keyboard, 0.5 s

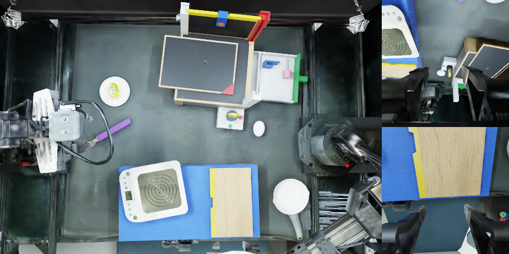R 130 718 -276, 1 100 -1, 100 -1 -4, 64. L -210 554 33, 49 87 5, -12 0 99, 45. Camera 848, 2 100 8, 100 -2 0

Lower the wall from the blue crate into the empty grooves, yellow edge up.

R> d5 f7 s11 i1 q2
